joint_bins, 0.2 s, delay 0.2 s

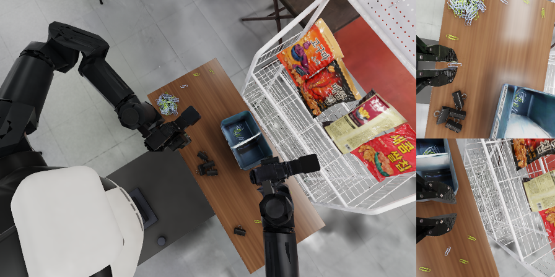R joints -73 -42 84 -97 -141 10 -77, 534 -163 140, 34 -10 -93, -35 -94 -3, 21. L joints -60 52 -95 -129 126 -1 78, 331 128 71, 28 2 -96, 7 -100 0, 8. Camera 303 -63 1002, 10 15 -98, 83 -56 0

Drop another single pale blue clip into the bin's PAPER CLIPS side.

136 130 128 147 125 113 131 59 104 106 133 169 146 172 114 0
